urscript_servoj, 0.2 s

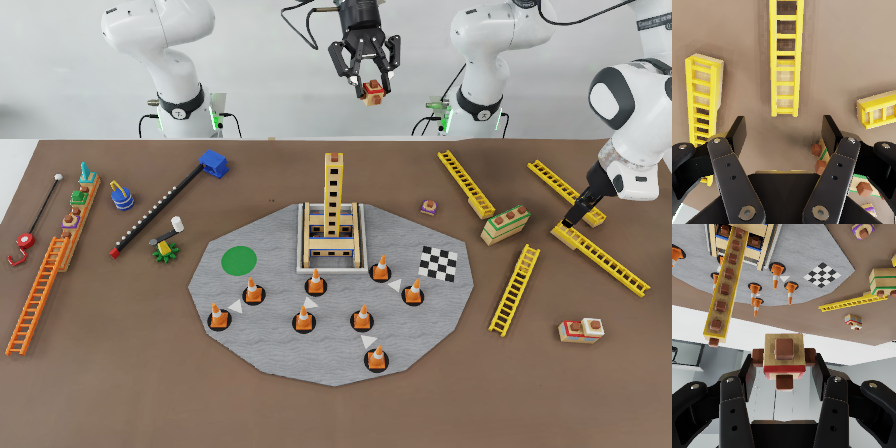R joints 20 -26 40 -136 -38 146 -111, 322 64 312, 74 20 -64, -32 94 -8, 53. L joints 5 -5 6 -140 -3 131 -26, 439 518 78, -6 -5 -100, 68 -74 0, 72. Camera 1055 -45 890, -59 4 -81, 3 100 3
servoj([0.3489, -0.4454, 0.7041, -2.3703, -0.6569, 2.5568, -1.9291]) # right
rq_move(99) # right
servoj([0.0935, -0.0954, 0.1034, -2.4448, -0.0580, 2.2907, -0.4612]) # left
rq_move(46) # left

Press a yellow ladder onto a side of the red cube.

servoj([0.2025, -0.2597, 0.9114, -2.1942, -0.9745, 2.5872, -1.8466]) # right
rq_move(213) # right
servoj([0.0974, -0.0788, 0.1012, -2.4303, -0.0624, 2.2825, -0.4504]) # left
rq_move(47) # left
